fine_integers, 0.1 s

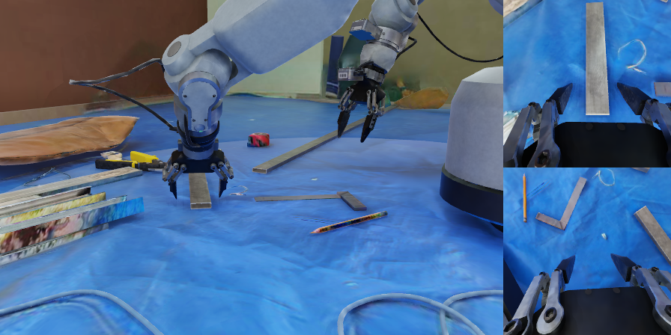R 252 -20 101, 19 33 -93, 87 -50 0, 70. L 466 277 13, 34 -46 -82, -81 -58 0, 81. Camera -7 979 266, 44 -87 -23, -89 -45 0
25169,-2011,10083,-25179,-14542,-4917,6992,46595,27670,1310,24585,-12618,7767,8058

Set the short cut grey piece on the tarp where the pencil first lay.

25166,-2012,10075,-25180,-14558,-4933,6963,46595,27670,1310,24570,-12616,7760,3985
